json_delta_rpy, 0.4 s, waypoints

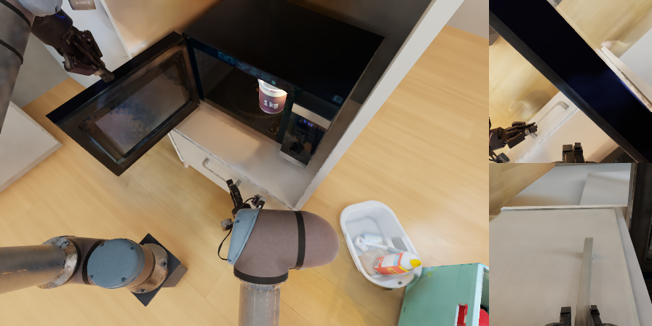R 405 257 260, 52 84 -15, 8 12 99, 18. L 319 547 702, 20 -28 -94, 75 66 -3, 2. Camera 152 7 1094, 38 28 -88, 59 -81 0

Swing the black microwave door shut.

{"right": {"position": {"x": -6.0, "y": -15.5, "z": 2.4}, "rotation": {"roll": -0.1, "pitch": -0.3, "yaw": -0.3}, "grip": 0.45}, "left": {"position": {"x": -6.8, "y": 98.6, "z": -29.3}, "rotation": {"roll": -2.2, "pitch": -4.8, "yaw": -14.5}, "grip": 0.01}}
